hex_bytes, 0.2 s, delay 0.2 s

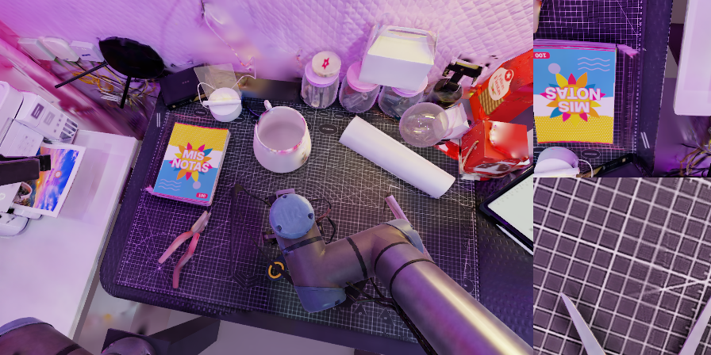R 1 817 112, 1 100 1, 99 -1 15, 88. L -404 394 179, 6 87 49, -99 -2 16, 88. Camera 820, -8 94 33, 100 8 0

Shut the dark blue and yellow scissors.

7F07FC7FA800800800000800800800800800800000
